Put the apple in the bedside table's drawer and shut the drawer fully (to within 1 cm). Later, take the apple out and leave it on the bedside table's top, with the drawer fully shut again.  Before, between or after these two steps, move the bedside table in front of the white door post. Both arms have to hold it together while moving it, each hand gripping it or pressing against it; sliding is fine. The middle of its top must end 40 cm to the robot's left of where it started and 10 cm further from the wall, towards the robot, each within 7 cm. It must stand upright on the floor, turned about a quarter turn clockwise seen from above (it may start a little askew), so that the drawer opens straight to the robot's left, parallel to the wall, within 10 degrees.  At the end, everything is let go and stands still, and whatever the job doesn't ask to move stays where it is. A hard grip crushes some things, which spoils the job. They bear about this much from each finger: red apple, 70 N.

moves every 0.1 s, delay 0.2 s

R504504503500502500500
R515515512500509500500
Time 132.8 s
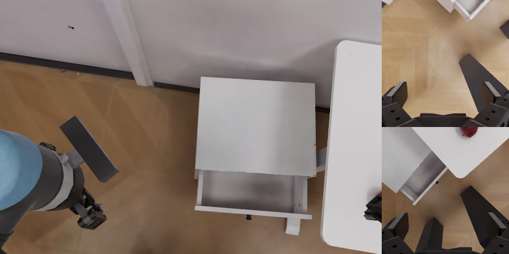C576 R570647240501600503562501422085 L445650259499600500563500422085

R531532524499518501500
R546551532499527501500
R557567534499533501500
R563580530499538501500
R565588522498541502500
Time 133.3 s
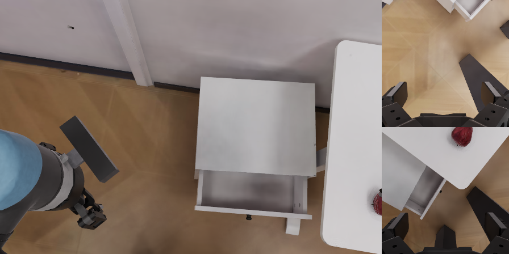C576 R582659250502600503542502409085 L445650259499600500563500422085

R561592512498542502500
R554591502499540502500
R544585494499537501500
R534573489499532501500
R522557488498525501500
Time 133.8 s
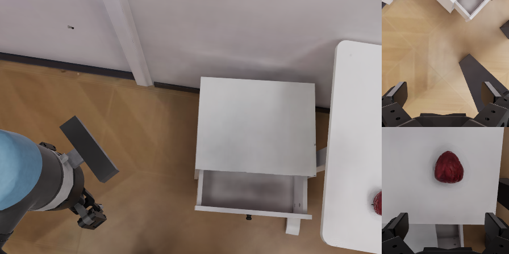C576 R612702257501600501474501404085 L445650259499600500563500422085

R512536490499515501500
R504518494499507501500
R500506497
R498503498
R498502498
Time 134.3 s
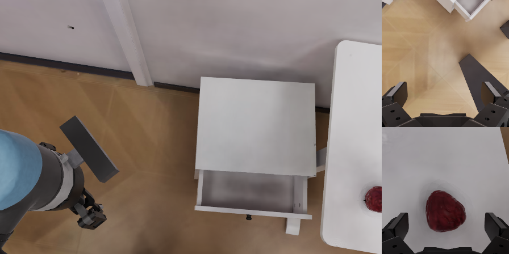C576 R619716254501600500452500412085 L445650259499600500563500422085

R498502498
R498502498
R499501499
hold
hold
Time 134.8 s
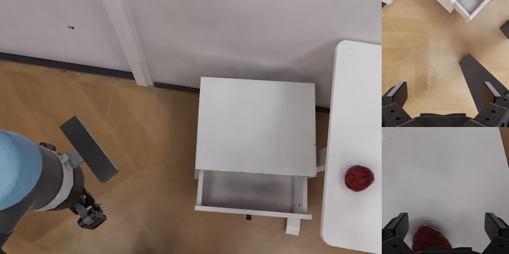C576 R618717254500600500452500412085 L445650259499600500563500422085

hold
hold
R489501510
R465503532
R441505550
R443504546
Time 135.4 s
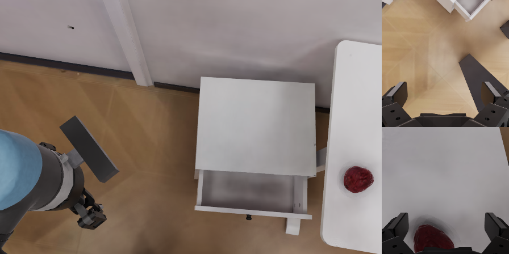C576 R614717258500600499451499413085 L445650259499600500563500422085

R468502524
R491500508
hold
hold
hold
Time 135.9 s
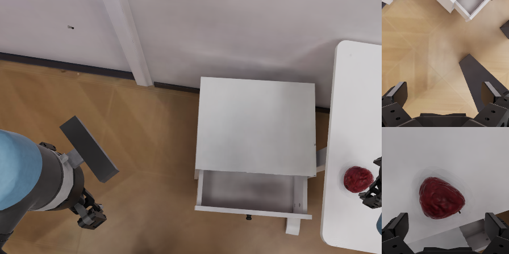C576 R600719269500600499451499413085 L445650259499600500563500422085

hold
R502505502
R504510502
R506515503
R506515502
R506514502
R504514501
R502515500
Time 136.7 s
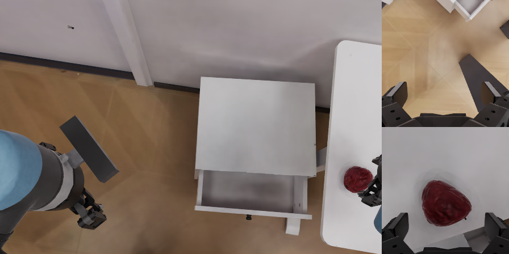C576 R602724270500600499452500412085 L445650259499600500563500422085

R501516500
R500517499
R500517499
R500515498
R500513499
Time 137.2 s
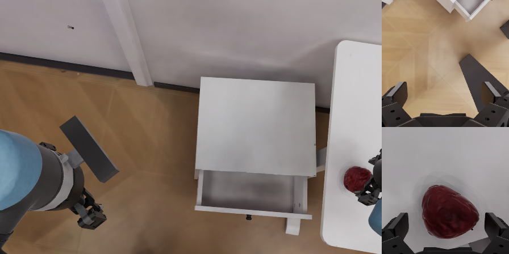C576 R602731271500600500452500412085 L445650259499600500563500422085

R500513498
R500510498
R499507498
R499503499500500500460
R499503499500500500460
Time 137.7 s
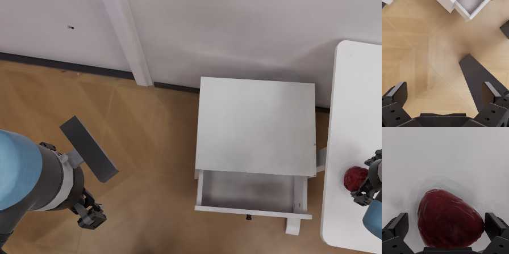C576 R602736271500600500452500412085 L445650259499600500563500422085

R500501499500500500460
R499501498500500501460
R499499497499500501460
R499500498499500500460
R499500498
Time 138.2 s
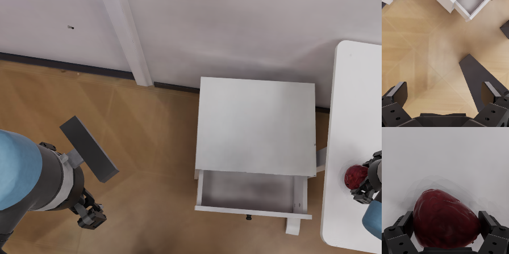C576 R602736271500600500452500412070 L445650259499600500563500422085

hold
hold
hold
R498485499
R497469499
R485456500501504500490
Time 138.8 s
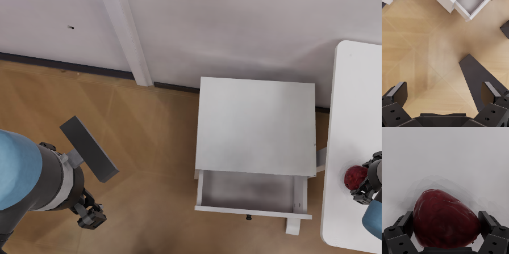C576 R602735270500600499452499412070 L445650259499600500563500422085

R473454500501508500490
R461456500501512500490
R457459499500513500490
R457464499500513500490
R460467499500512500490
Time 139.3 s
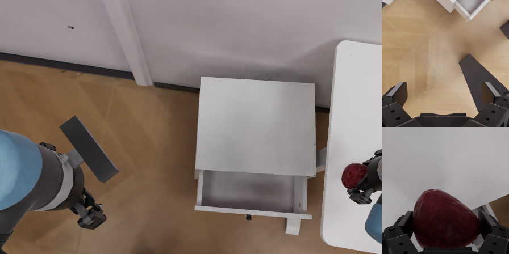C576 R590716270500600499441499419070 L445650259499600500563500422085

R476479500501507499490
R491490501
R500498501
hold
hold
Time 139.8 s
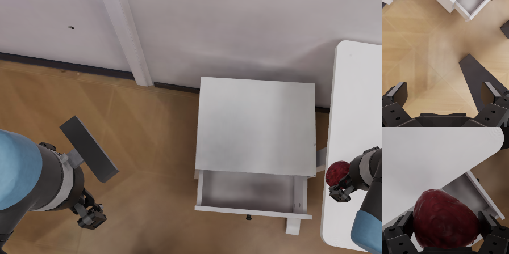C576 R580708269500600499433499426070 L445650259499600500563500422085

R501498501
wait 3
R499501502
R497507505500502500490
R493515509500505500490
R489524513499508500490
R484533517499511499490
R479541519499513499490
R474548519499514499490
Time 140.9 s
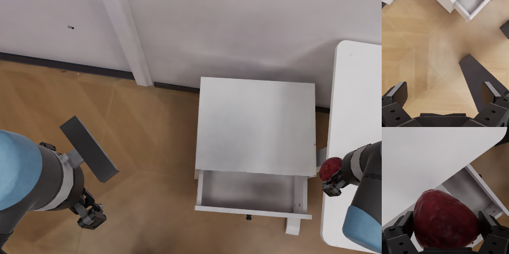C576 R576715274501600499427500432070 L445650259499600500563500422085

R469554518499515499490
R464559516500517498490
R460564512500518498490
R458567507500519498490
R456569502500519498490
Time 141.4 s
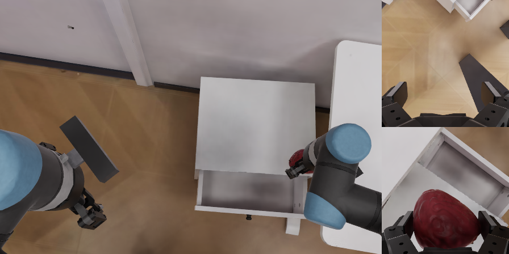C576 R562739282503600499412502453070 L445650259499600500563500422085

R455569496500519498490
R455568490500518498490
R457566485500517498490
R459563481501516498490
R463557478501515498490
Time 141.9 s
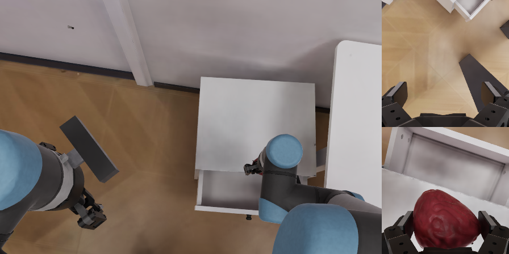C576 R541770280506600498402505481070 L445650259499600500563500422085

R468551476501514499490
R473544477501512499490
R479537479501510499490
R484527483500507499490
R491517488500504499490
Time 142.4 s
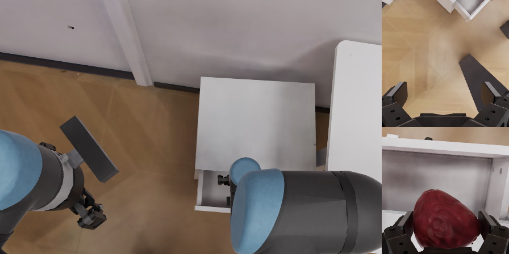C576 R527791271508600500400508502069 L445650259499600500563500422085

R496509494
R499504497
R499503497
R499502497
R500502497
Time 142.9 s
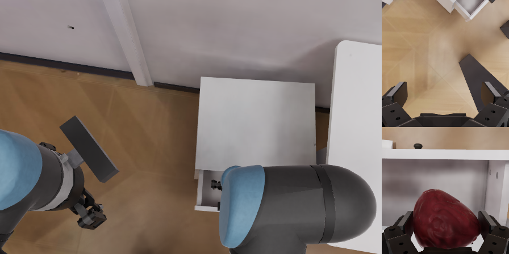C576 R525795269509600500401509506069 L445650259499600500563500422085

R500502497
R500502498
R500501499
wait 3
R500510501
R500536505
R499568507499500500490
R499594503
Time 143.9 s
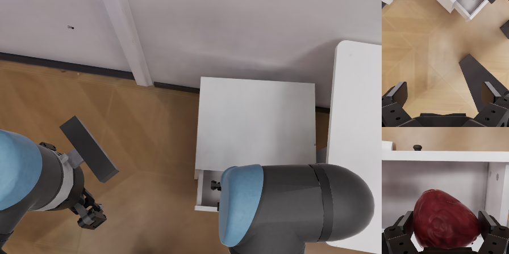C576 R525800269509600499401509506069 L445650259499600500563500422085

R500602495498499500490
R500592488
R500563488
R500529494
R500507499
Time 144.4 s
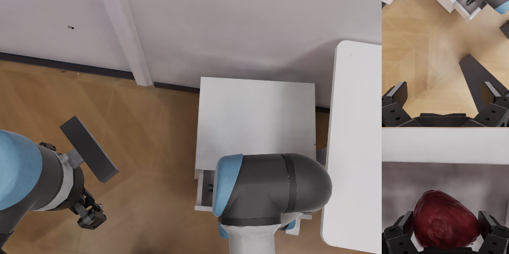C576 R525840267509600497400509504069 L445650259499600500563500422085

R500499502
R500499502
hold
R500499502
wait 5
R500505502498500501490
R500511502495500501490
R500511501495500501490
R500511498495500500490
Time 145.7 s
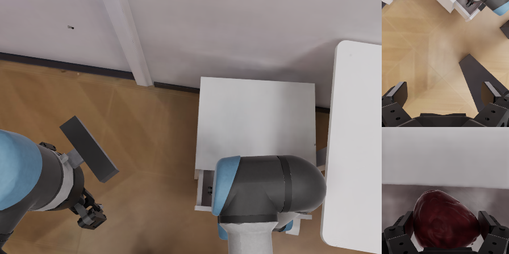C576 R525843267508600496400508504069 L445650259499600500563500422085

R500511496495500500490
R501511496496500500490
R501508496
R501505496499500500515
R500504496499501500515
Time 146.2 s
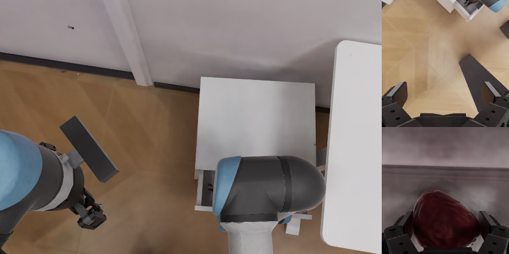C576 R525847268508599490400508504069 L445650259499600500563500422085

R500503496499501500515
R500503496499500500510
R500503496
R500503496
R500502497
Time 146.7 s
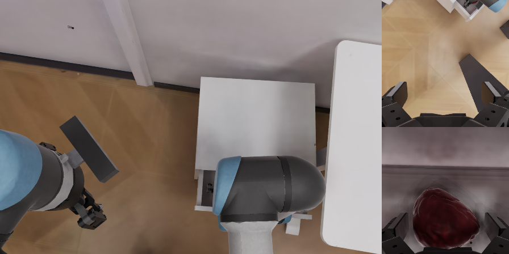C576 R525847267508599489400508504084 L445650259499600500563500422085

R500501498
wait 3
R500484499501500500500
R500468500502500500500
R500449502504500500500
R500443504505500499500
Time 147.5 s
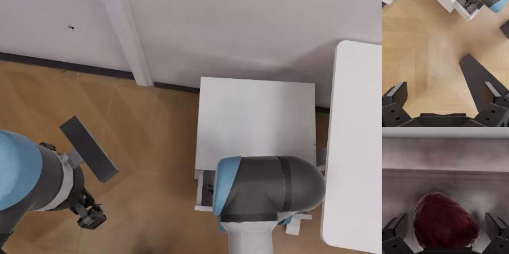C576 R525843266508599489400508504084 L445650259499600500563500422085

R500437504506500499500
R500437504506500500500
R499439497505500501500
R497441490505500501500
R494449474503500503500
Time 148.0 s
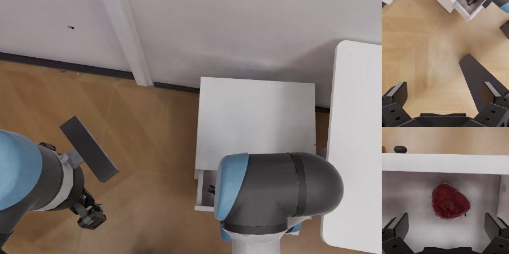C576 R525820266508600496400508504084 L445650259499600500563500422085

R491456464502500504500
R490463456501500505500
R490463456501500504500
R492470464501500504500
R493475473501500503500
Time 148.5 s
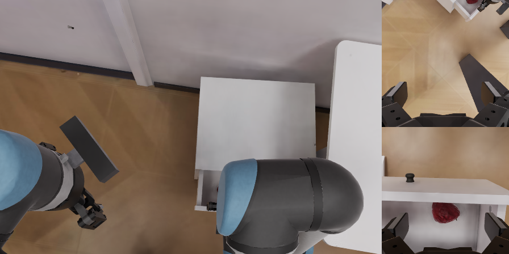C576 R521798248502600499400503505084 L445650259499600500563500422085

R496486487
R498492496
R500498503
R500498503
R500498502
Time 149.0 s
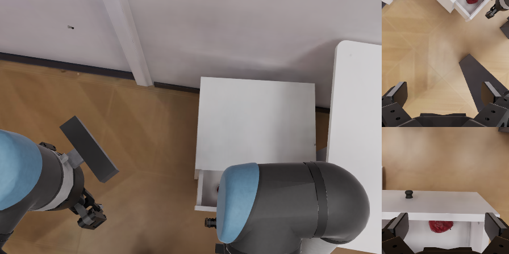C576 R520792241500600499400500505084 L445650259499600500563500422085

R500498502
hold
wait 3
R501509502
R504530505
R507557506
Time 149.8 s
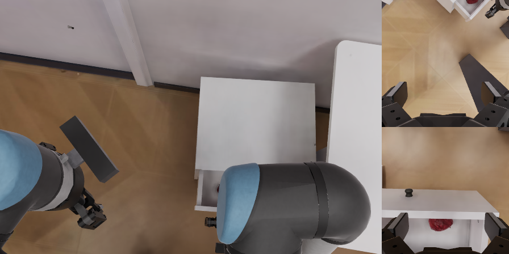C576 R520792241500600500400500505084 L445650259499600500563500422085

R510575503
R509575497
R507555494
R503526494
R501507496
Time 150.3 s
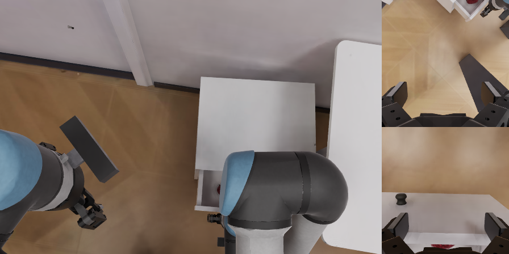C576 R523820243500600500400500505084 L445650259499600500563500422085

R500501498
R500502498
R500502498
hold
hold
hold
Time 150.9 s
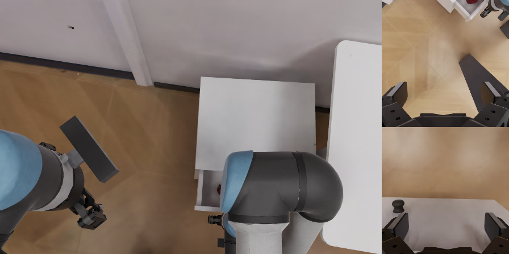C576 R523822242500600500400500505084 L445650259499600500563500422085

R500502503
R501503506
R501503511
R501501514
R501500517
R501499518
R501498519
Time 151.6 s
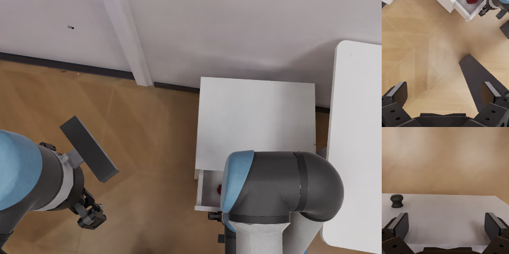C576 R524823246500600499400500505084 L445650259499600500563500422085

R501498520
R501498517
R501498518
R501497519
R501497521
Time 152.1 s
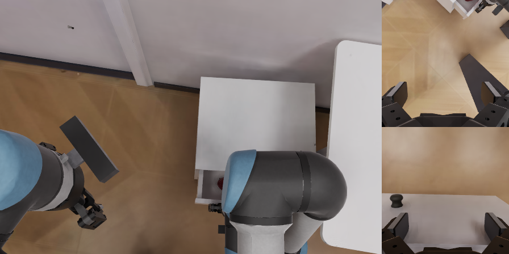C576 R524823252500600499400500505084 L445650259499600500563500422085

R501497521
R501498521
R501498521
R501497518
R501497518
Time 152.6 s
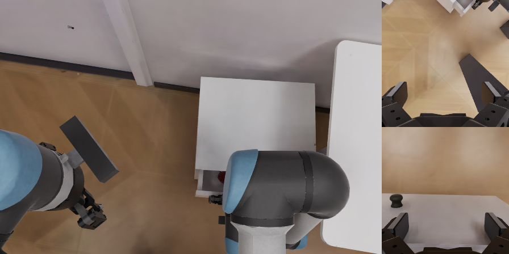C576 R524823259500600499400500505084 L445650259499600500563500422085

R501497519
R501497521
R501497521
R501497521
R501497522
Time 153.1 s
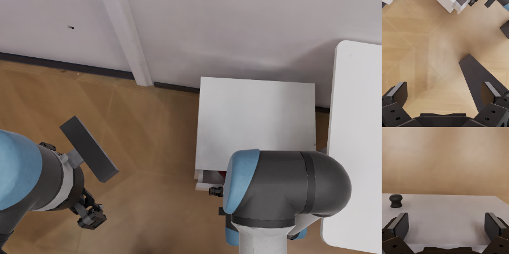C576 R524823267500600499400500505084 L445650259499600500563500422085

R501497518
R501497516
R501496514
R501496514
R501496512
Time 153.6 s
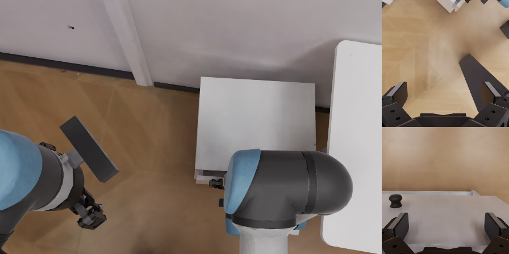C576 R525823273500600499400500505084 L445650259499600500563500422085

R501497510
R501497509
R501497508
R501497507
R501497506
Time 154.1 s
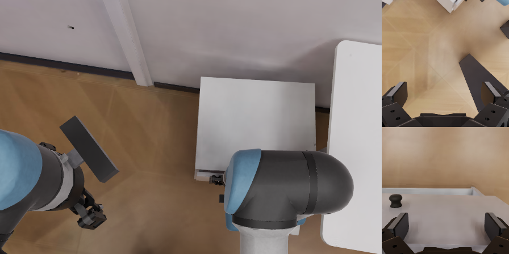C576 R525823275500600499400500505084 L445650259499600500563500422085

R501497506
R500494504
R500491502
R500476500
R500464499
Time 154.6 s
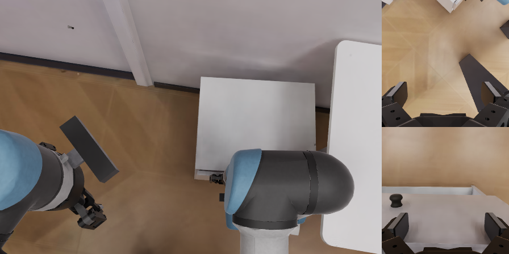C576 R525822276500600499400500505084 L445650259499600500563500422085

R501450505
R501446511
R501444522
R501447528
R501452530
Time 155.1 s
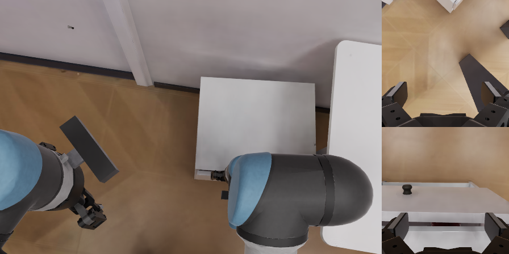C576 R525802279500600499400500505084 L445650259499600500563500422085

R502455528
R501472517
R501488508
hold
hold
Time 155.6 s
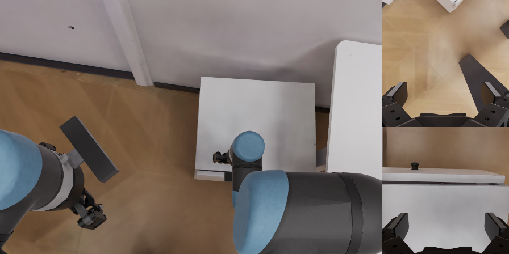C576 R526786289500600499400500505084 L445650259499600500563500422085

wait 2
R502500504500498500500 L500506502500498500500
R504501507499496499500 L500511504499495500500
R506501510498494499500 L500515506499493499500
R506502509498493499500 L499516506499493499500
R505503509498493499500 L499516505499494499500
R505503508498494499500 L499516505498494500500
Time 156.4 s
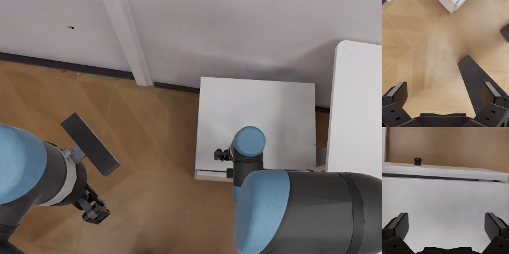C576 R528786292501600498400501498084 L445654261500600499568499427085

R506503508498494499500 L500516505498494500500
R506503508498494499500 L499517505498493500500
R506504508498493499500 L499517505499493499500
R506504508498494499500 L499517505499493499500
R506504508498494499500 L500517505499494499500
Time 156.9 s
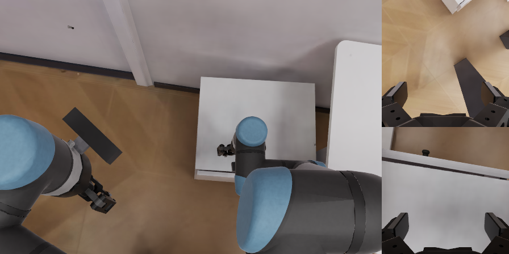C576 R530786297503600496401502488084 L445661264501600497575497434085

R506504507498494498500 L499515504498494500500
R506504507498494498500 L499515505498494500500
R506504507497494499500 L499516505498493500500
R505504508497494499500 L500517505499493499500
R505504508498493499500 L499517505499493499500
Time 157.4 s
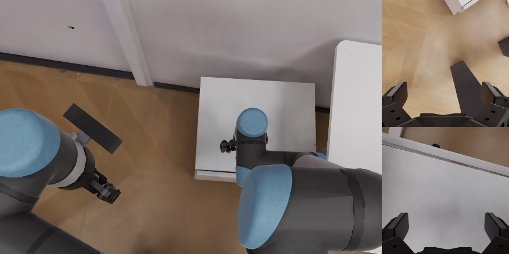C576 R533787301505600494402504478084 L445668266502600496581496441085

R506503508498493499500 L499517505499494499500
R506503508498493499500 L499517505498494500500
R505504507498495499500 L499515504498494500500
R505504507498495499500 L499515504498494499500
R505504507498494499500 L499516504499494499500
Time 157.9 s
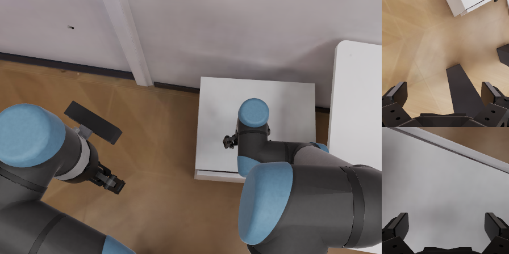C576 R535787306507599492405504468084 L445674269504600495586494449085

R506504508497493499500 L500517505499493499500
R506504507498493499500 L499517505499493500500
R506504508498494499500 L499517505498493500500
R506504508498494498500 L499517504498494500500
R506504507498495498500 L499516504498494499500
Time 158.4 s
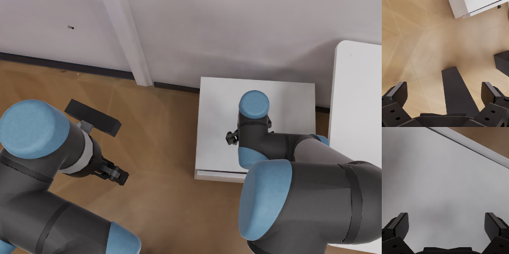C576 R538788310509599491409505459084 L445681271505600494591493458085

R506504507498494499500 L499516504499494499500
R505504507498494499500 L499516505499493499500
R506504508497493499500 L499517505499493500500
R506504508497494499500 L499517505498493499500
R505504508498493499500 L499517504498494499500
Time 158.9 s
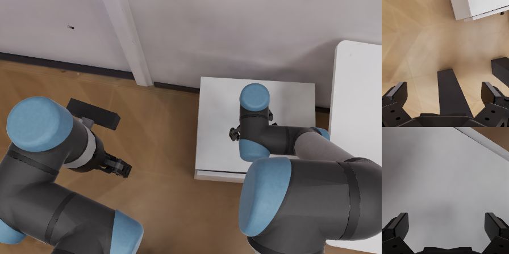C576 R540789315513599489413506451084 L444688274507599493594491468085

R505504508498494499500 L499517504498494499500
R505504506498494499500 L499515504499494500500
R505504507498494499500 L499515504499494500500
R505504507498494499500 L499516504498493500500
R506504508498494499500 L499517504498493499500
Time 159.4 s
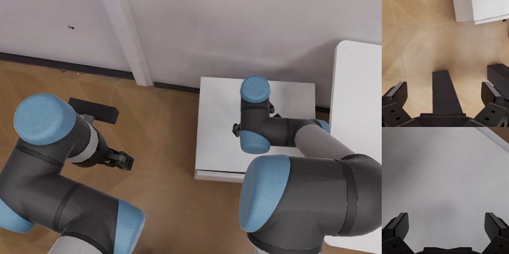C576 R543789319515598488419505442084 L444694277509599492597490477085

R506504508497494499500 L499517504498493499500
R506505508498493499500 L500516505499494499500
R506505508498493498500 L499517505498493500500
R506504506498494499500 L499515504499494500500
R506504507498495499500 L499516504498494500500
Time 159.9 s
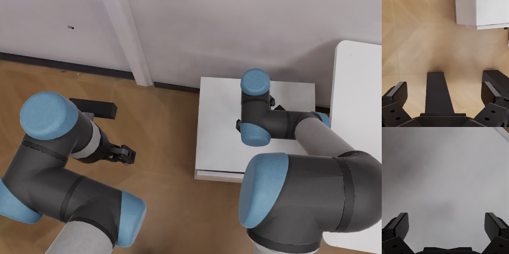C576 R545790323518598487425505434084 L444701279511599491598488487085

R505504507498494499500 L500515505499494499500
R505505508498493498500 L499517505498493499500
R506504508497493499500 L499516505499493499500
R505504508497494499500 L499517505498493499500
R505504508498494499500 L500516505499493499500
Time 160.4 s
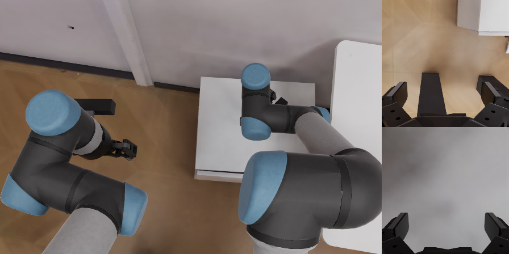C576 R548790328521597487432505427084 L444708282513599490599487497085

R504504507498494499500 L499515505499494500500
R504505507498494499500 L500514505499494500500
R505505507498494499500 L499515505498494500500
R506505508498494499500 L499516506499493499500
R506504508498493499500 L499516506499494499500
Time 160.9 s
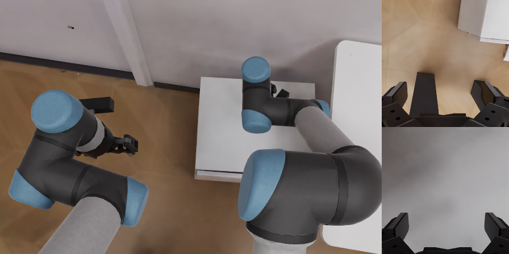C576 R550791332524596486439504421084 L444715284514598490599487507085

R506504508497493499500 L500515506499494499500
R506504507498493498500 L500516506498494499500
R505504507498495499500 L500514506499493499500
R505505507498495499500 L500514506499493499500
R505505508498494499500 L500514506499494500500
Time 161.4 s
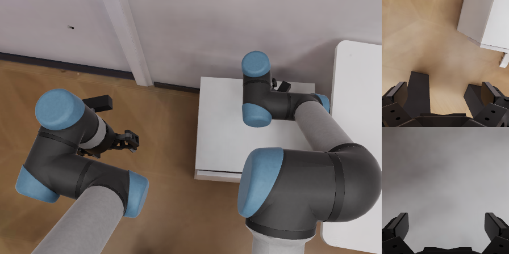C576 R553791336527595486447503415084 L444721286516598490598486516085

R506505508498493499500 L499516506499494500500
R506504508498493499500 L499516507499493499500
R505504508497494499500 L499515507499493499500
R506505508497494498500 L500516506498493499500
R505505507498494499500 L500514506499494500500
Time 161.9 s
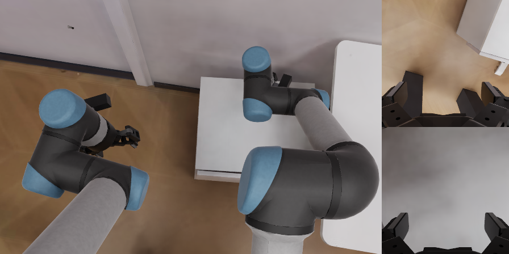C576 R556792341530595487457501410084 L444729289518598490595485527085

R505506507498494499500 L500514506499494499500
R505506507498494499500 L501514506499494499500
R506507508498493499500 L501516506499493499500
R506506508498493499500 L501516507499493500500
R506506509498493499500 L501516507499493500500
